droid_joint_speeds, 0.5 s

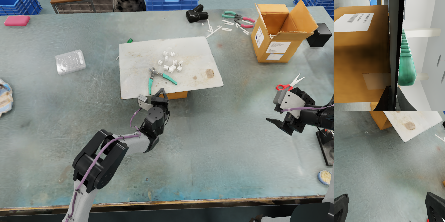R joints -28 89 93 -67 -43 -89, 356 -360 298, 61 45 -66, 79 -43 44, 80. L joints -36 133 75 57 -29 -89, 535 12 157, 99 -12 0, 0 -2 100, 1. Camera 15 -10 862, 51 0 -86, -1 -100 -1

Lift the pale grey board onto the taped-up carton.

[0.00, 0.00, 0.00, 0.00, 0.00, 0.00, 0.12, 0.00, 0.03, -0.02, -0.22, -0.02, -0.02, 0.65]
